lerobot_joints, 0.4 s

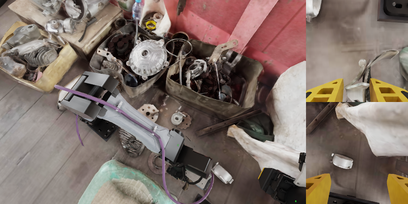R joints -5 52 64 -77 -8 -15, 187 -304 268, 43 9 -90, 21 -98 0, 56. L joints -79 110 72 -29 6 7, 70 -118 92, -2 -41 -91, -100 -5 5, 25. Camera -9 -28 772, 30 24 -92, 62 -78 0
{"right_j1.pos": -5.2, "right_j2.pos": 52.3, "right_j3.pos": 64.2, "right_j4.pos": -76.7, "right_j5.pos": -7.5, "right_j6.pos": -15.5, "right_grip.pos": 61, "left_j1.pos": -78.8, "left_j2.pos": 109.5, "left_j3.pos": 71.9, "left_j4.pos": -28.9, "left_j5.pos": 5.9, "left_j6.pos": 6.7, "left_grip.pos": 27}

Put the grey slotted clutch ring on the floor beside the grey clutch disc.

{"right_j1.pos": -5.2, "right_j2.pos": 52.3, "right_j3.pos": 64.2, "right_j4.pos": -76.7, "right_j5.pos": -7.5, "right_j6.pos": -15.5, "right_grip.pos": 62, "left_j1.pos": -78.6, "left_j2.pos": 108.9, "left_j3.pos": 71.5, "left_j4.pos": -24.2, "left_j5.pos": 3.4, "left_j6.pos": 5.3, "left_grip.pos": 0}
